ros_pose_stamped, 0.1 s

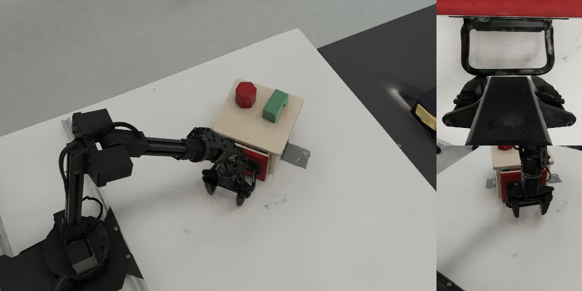R 301 8 42, -1 -1 -100, 67 -74 0, 55. Camera 98 -405 977, 21 48 -85, 91 -42 -1
pose: {position: {x: 0.3009, y: 0.0079, z: 0.0416}, orientation: {x: 0.933, y: 0.359, z: -0.006, w: 0.001}}
gripper: {position: 0.0555}

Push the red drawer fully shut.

pose: {position: {x: 0.3084, y: 0.0168, z: 0.0436}, orientation: {x: 0.931, y: 0.366, z: -0.007, w: 0.005}}
gripper: {position: 0.0560}
